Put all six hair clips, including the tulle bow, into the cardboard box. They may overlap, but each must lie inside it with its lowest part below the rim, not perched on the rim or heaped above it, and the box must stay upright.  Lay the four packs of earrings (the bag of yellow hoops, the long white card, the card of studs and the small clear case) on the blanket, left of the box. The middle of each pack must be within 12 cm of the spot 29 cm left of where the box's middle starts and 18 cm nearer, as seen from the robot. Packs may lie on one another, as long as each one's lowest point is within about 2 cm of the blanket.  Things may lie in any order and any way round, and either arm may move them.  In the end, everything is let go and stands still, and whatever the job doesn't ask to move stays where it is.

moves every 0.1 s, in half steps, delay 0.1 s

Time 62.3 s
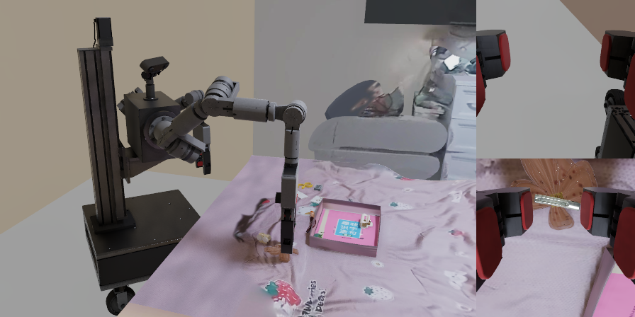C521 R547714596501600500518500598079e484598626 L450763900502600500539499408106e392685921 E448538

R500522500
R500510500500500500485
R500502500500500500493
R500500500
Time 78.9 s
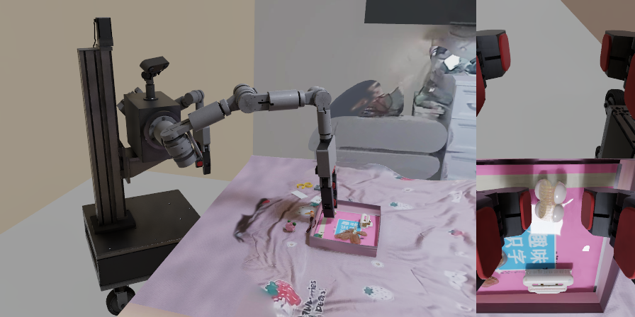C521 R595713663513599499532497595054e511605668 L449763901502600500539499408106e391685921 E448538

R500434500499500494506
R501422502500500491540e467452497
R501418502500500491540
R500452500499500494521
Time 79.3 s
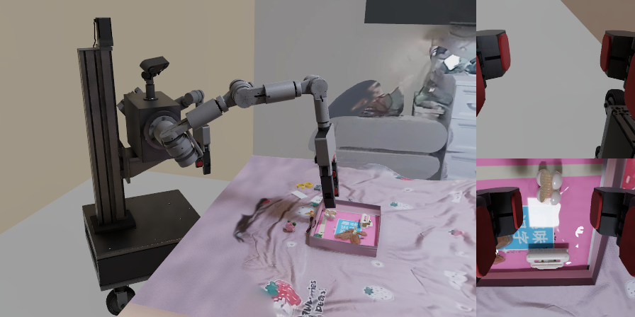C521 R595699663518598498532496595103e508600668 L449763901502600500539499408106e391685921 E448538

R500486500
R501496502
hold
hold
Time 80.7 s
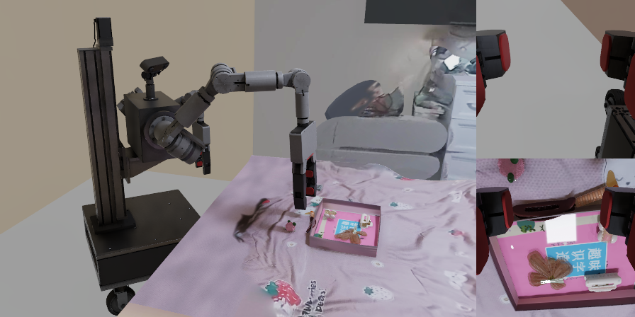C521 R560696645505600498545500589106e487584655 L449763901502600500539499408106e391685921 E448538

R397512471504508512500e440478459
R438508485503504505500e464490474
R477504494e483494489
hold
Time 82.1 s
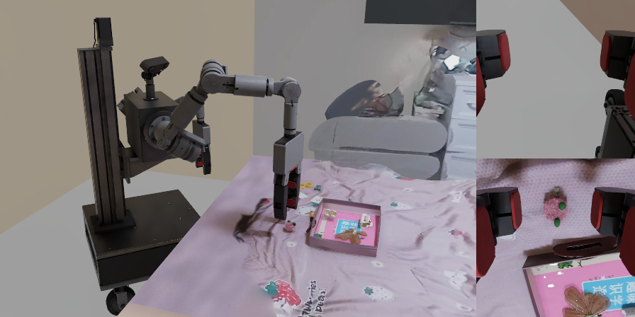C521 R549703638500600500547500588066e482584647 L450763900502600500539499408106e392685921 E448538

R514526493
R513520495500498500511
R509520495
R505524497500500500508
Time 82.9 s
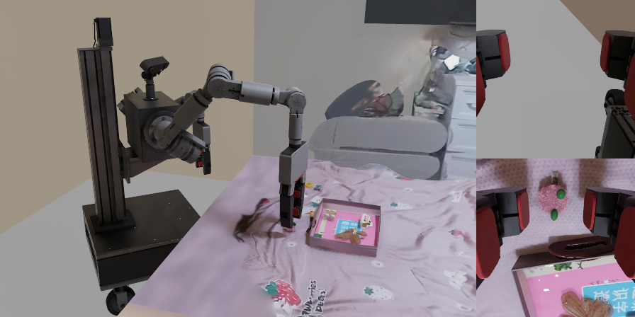C521 R553712637500600500546500589068e487587646 L450763900502600500539499408106e392685921 E448538

R502520499500500500505
R500524500500500500509
R498522501
R500512500500500500481
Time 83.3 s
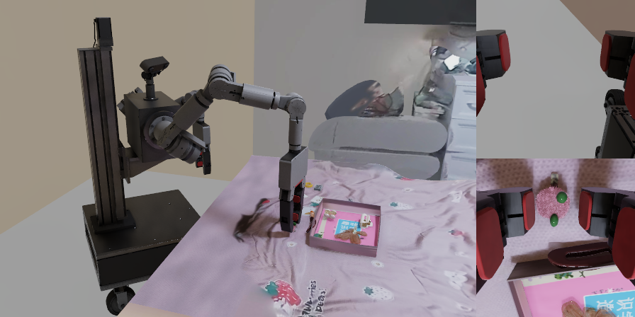C521 R553716637500600500546500589063e488588645 L450763900502600500539499408106e392685921 E448538

R502506499500500500479
R500502500500500500488
hold
R500500500500500500468
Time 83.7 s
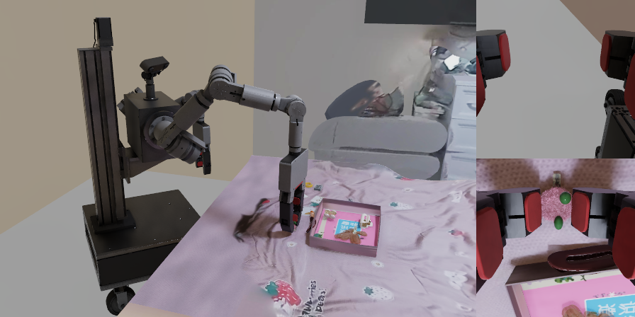C521 R553718637500600500546500589033e488588645 L450763900502600500539499408106e392685921 E448538

R500500500500500500473
R500500500500500500489
hold
hold
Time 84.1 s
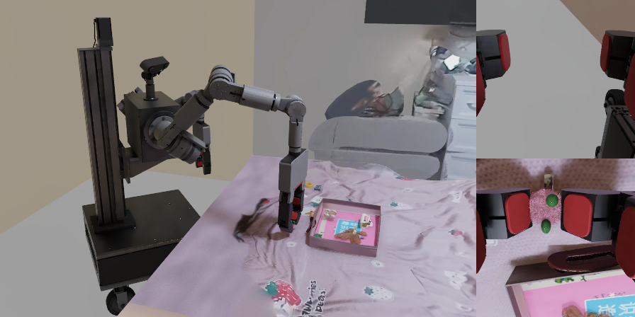C521 R553718637500600500546500589007e488588645 L450763900502600500539499408106e392685921 E448538

hold
R499472498
R499446498
R500436500
R503436501
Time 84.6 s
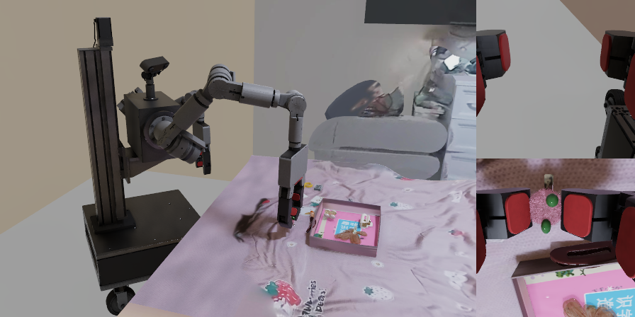C521 R553710636499600500546500589007e487587646 L450763900502600500539499408106e392685921 E448538

R500436500
R498436501
R498462501
R498488501
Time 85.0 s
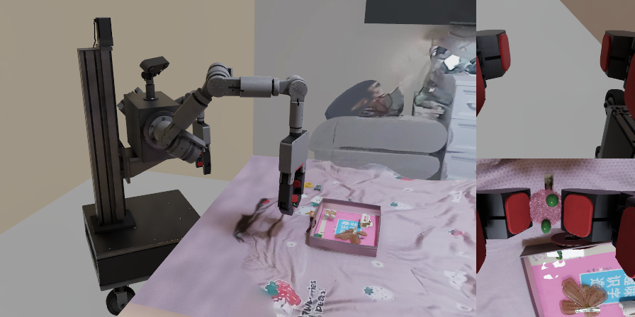C521 R553699636499600500546500589007e486586647 L450763900502600500539499408106e392685921 E448538

hold
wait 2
R520500496498498496497e509504504
R569500484497490490497e533520507
R616502468494484485497e558538508
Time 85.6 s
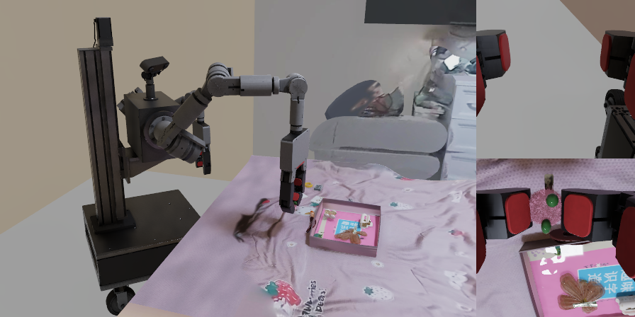C521 R556698636501600500544500590006e488587647 L450763900502600500539499408106e392685921 E448538

R637506455492482481497e567550507
R620506453491484482497e557548506
R577504466493490488497e536532504
R531502486497496495497e514514501
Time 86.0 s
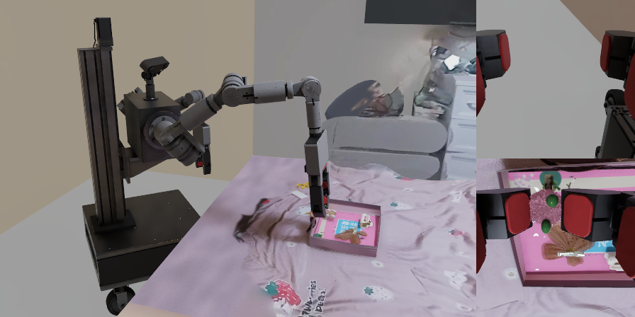C521 R582699628514599495533500594006e499595649 L450763900502600500539499408106e392685921 E448538

R506500499
hold
hold
hold
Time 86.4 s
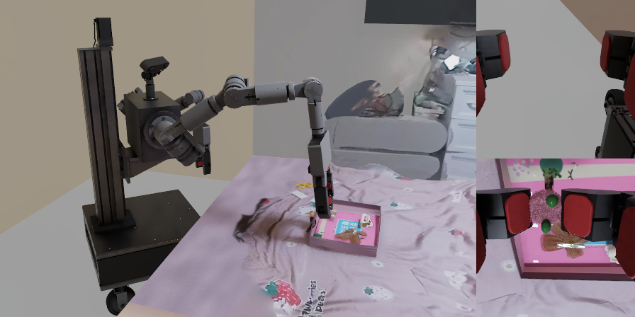C521 R584699627516599495532500595006e501597649 L450763900502600500539499408106e392685921 E448538

R499512498501500502497
R502524499500500504497
R500528500500500504497
R499524498502498504497
R500524500
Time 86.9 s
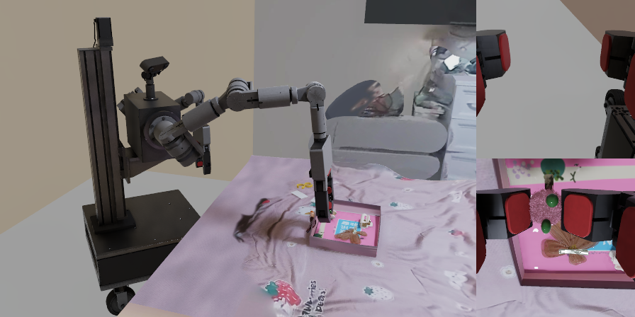C521 R584703627513599495532500595006e503600649 L450763901502600500539499408106e392685921 E448538

R500528500500500504497
R500528500e514516501
R498526501
R500524500501500502497
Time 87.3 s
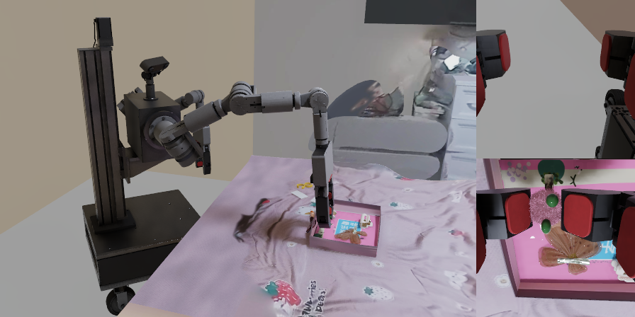C521 R584709627511599496532501595006e506603649 L450763901502600500539499408106e392685921 E448538

R502526499
R499530498502500504497
R500524500
R497512499501500502517
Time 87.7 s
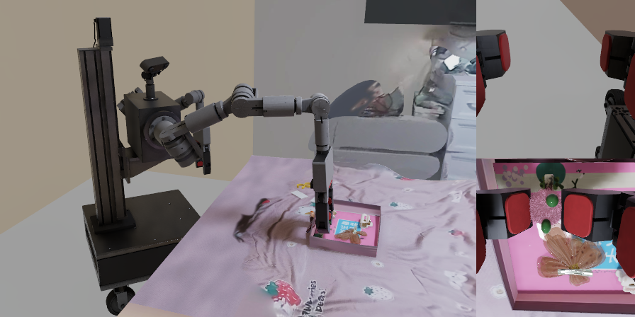C521 R584715626509599496532501595006e507605649 L450763901502600500539499408106e392685921 E448538

R500500500500500500517
R500498500500500500538
R500498500500500500531
R500496500500500500525
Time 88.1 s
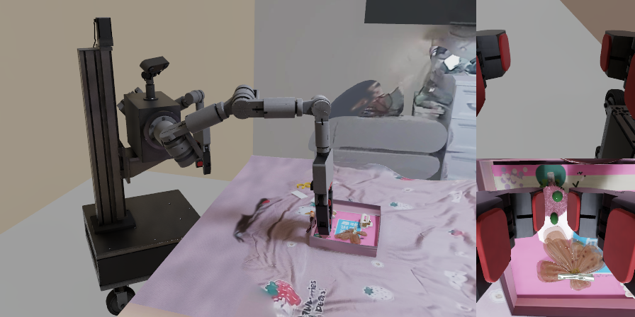C521 R584715627509600497532500595044e507606648 L450763901502600500539499408106e392685921 E448538

R500494500500500500521
R500488500500500500505
R500486500
R500458500498500496500
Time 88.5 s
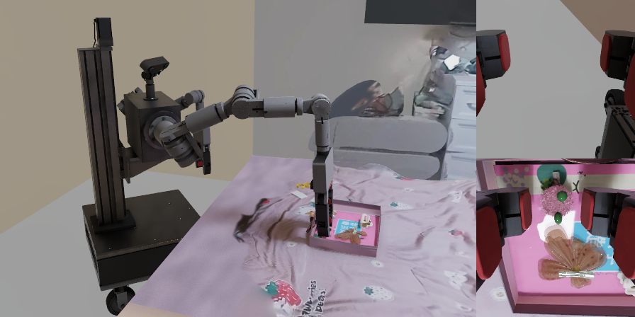C521 R584714626509600497532500595050e506605649 L450763901502600500539499408106e392685921 E448538

R500432500496500493509
R501418502497500490540
R502416499497500490540
R500450500500500496518
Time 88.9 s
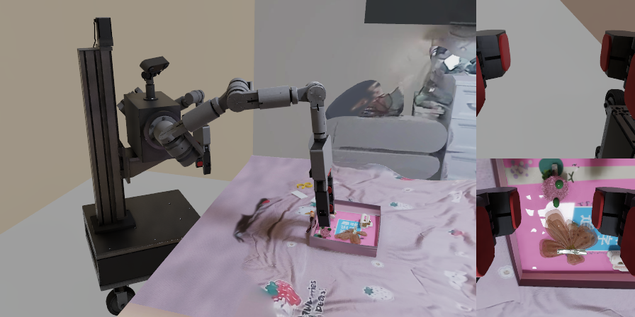C521 R584699627515599495532500595104e502599649 L450763901502600500539499408106e392685921 E448538

R500484500
hold
hold
hold
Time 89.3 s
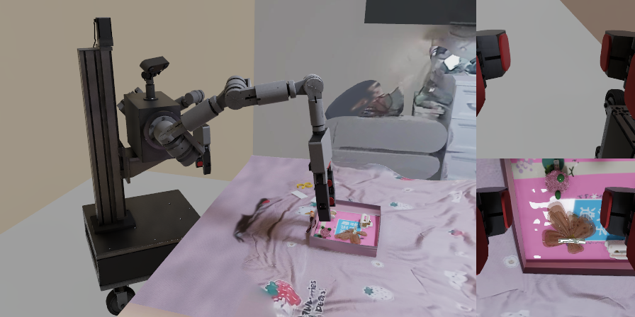C521 R584696626516599495532500595106e501597652 L450763900502600500539499408106e392685921 E448538

hold
R488500554502500504500e498488522
R450502667508498516500e495470568
R409504738510498527500e493466603
R410504693506500524500e492474588
R455502581501500511500e494486540
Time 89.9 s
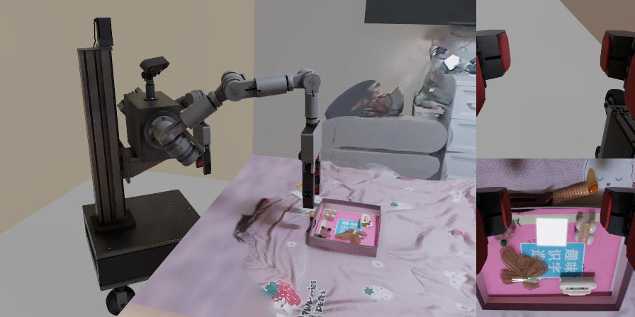C521 R569698665501600501531499595106e500593662 L450763901503600499539499408106e392685921 E448538

R491500514
hold
hold
hold
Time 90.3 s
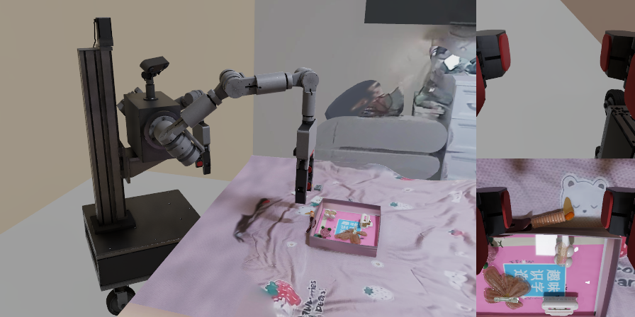C521 R568698666500600500532500595106e500592667 L449763901503600499539499408106e391685921 E448538

hold
R506508499500500500460
R512520498500500500460
R508516498500500500460
R508516498500500500460
R512520496500500500496
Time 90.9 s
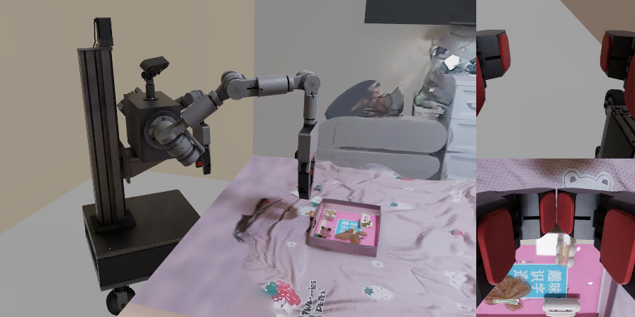C521 R570701666500600500532500595029e502594667 L449763901503600499539499408106e391685921 E448538

R510516497500500500473
R510516497
R512522498
R508516498
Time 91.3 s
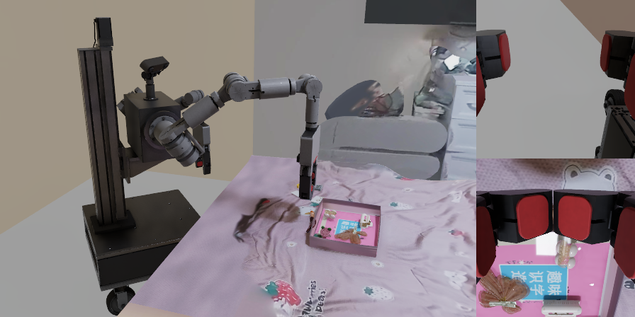C521 R572705665500600500532500595001e503595666 L449763901503600499539499408106e391685921 E448538

R508516498
R512520496
R510514497
R508516498
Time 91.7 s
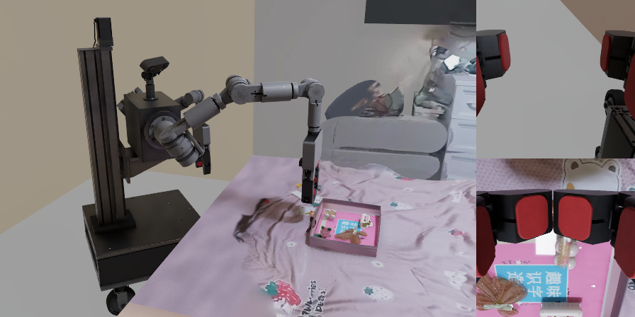C521 R574709664500600500532500595001e505598666 L449763901503600499539499408106e391685921 E448538

R512522498
R510518497
R504518498
R504524498
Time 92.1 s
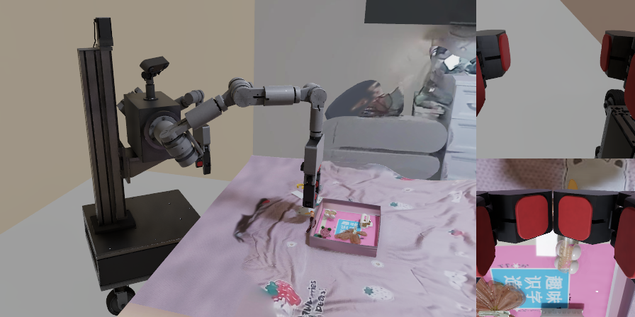C521 R576713664500600500532500595001e508600667 L449763901503600499539499408106e391685921 E448538

R504518500
R500516500
R500518500
R500520500
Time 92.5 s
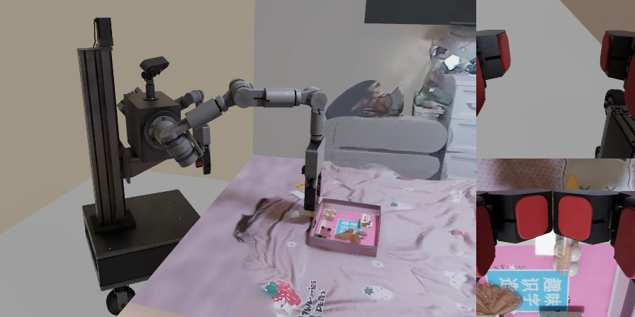C521 R577717664500600500532500595001e508601666 L449763901503600499539499408106e391685921 E448538

R500520500
R500518500
R500514500
R500506500
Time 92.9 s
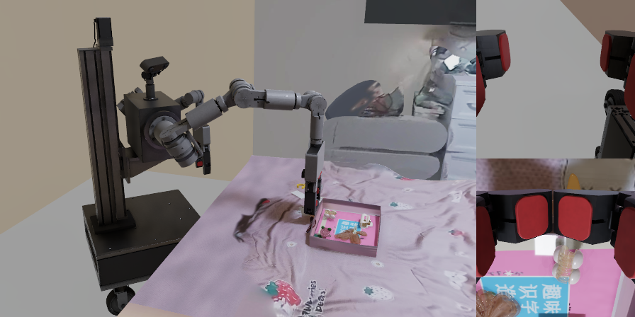C521 R577720664501600500532500595001e508601666 L449763901503600499539499408106e391685921 E448538

hold
R490500507
R480502513
R478502514
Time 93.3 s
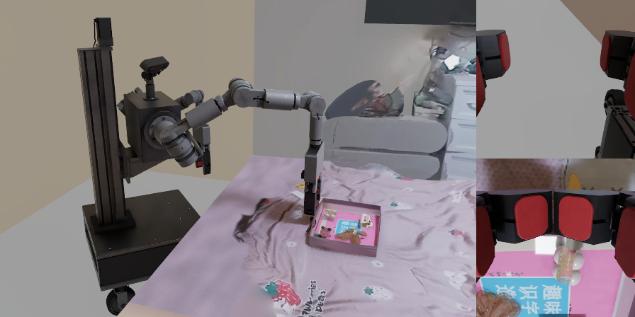C521 R576720664501600500532500595001e507600666 L449763901503600499539499408106e391685921 E448538

R478502514
R476502515
R474502516
R474500516
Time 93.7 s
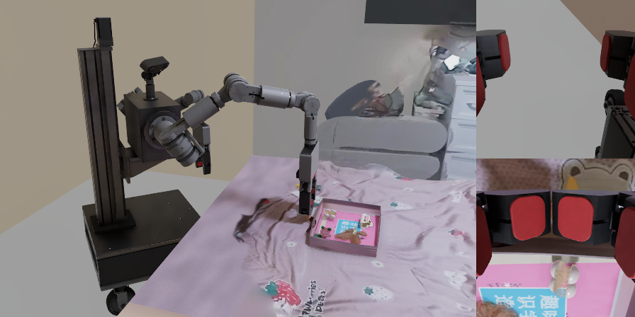C521 R571721667502600499532500595001e503595667 L449763901503600499539499408106e391685921 E448538

R478500514
R477502517
R475502517
R473502517
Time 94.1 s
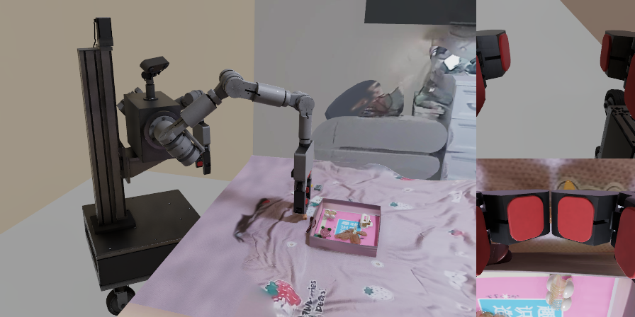C521 R567721670502600499532500595001e499591668 L449763901503600499539499408106e391685921 E448538

R478502514
R489498508
R495494503
R496462502
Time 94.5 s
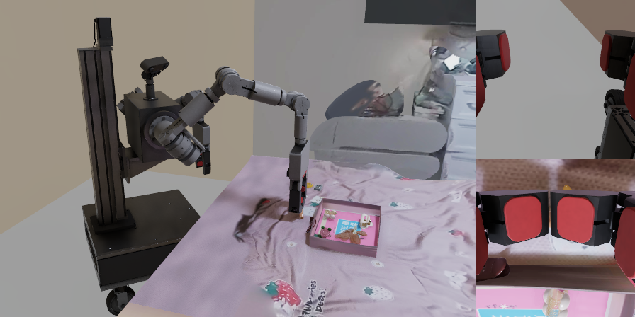C521 R563721672501600500532500595000e496589669 L449763901503600499539499408106e391685921 E448538

R498430501
R498416501
R500414500
R500412500500500500540
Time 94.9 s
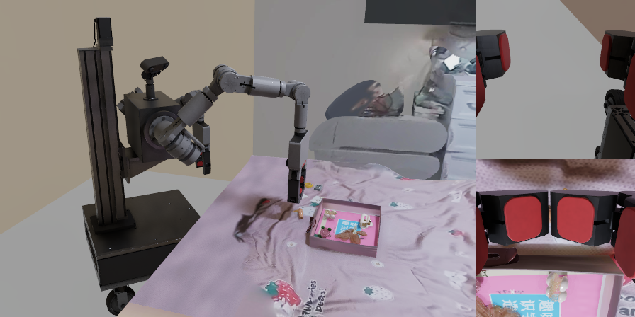C521 R562707672500600500532500595000e495587668 L449763901503600499539499408106e391685921 E448538

R498412501500500500540
R498450501499500503540
R497486499499500503540
R497500499500500500540
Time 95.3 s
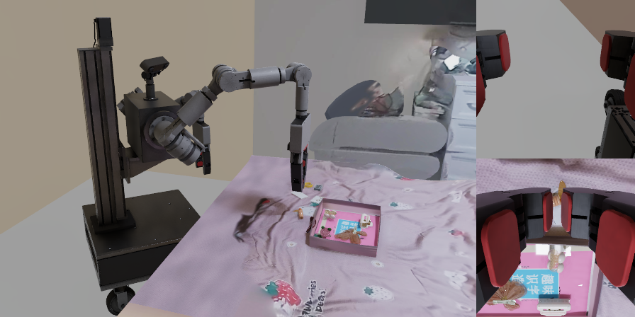C521 R563694672500600500532500595054e494587669 L450763901503600499539499408106e391685921 E448538

R498500501500500500534
R501498502500500500527
R500498500500500500511
hold
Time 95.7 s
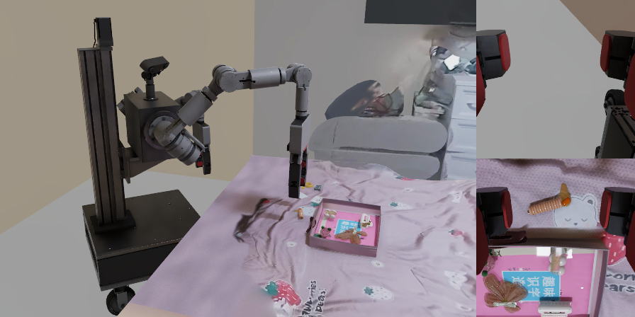C521 R563695672500600499532501595106e494587669 L450763901503600499539499408106e391685921 E448538

hold
R504510495500494500494
R507522492500486500494
R507526492500482500507
R508524489500484500500
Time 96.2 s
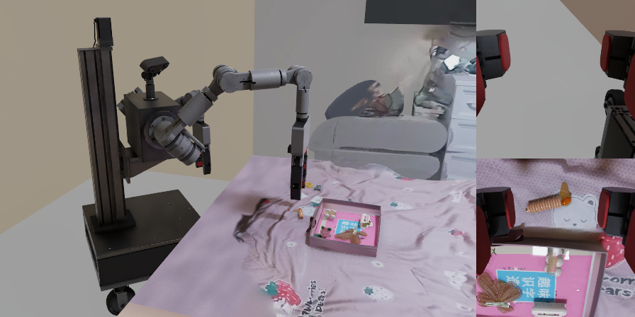C521 R564698671500600500524500597098e495588668 L450763901503600499539499408106e391685921 E448538

R505516493502490499500
R505516493500490500500
R505522493500484500493
R507526492500482500500
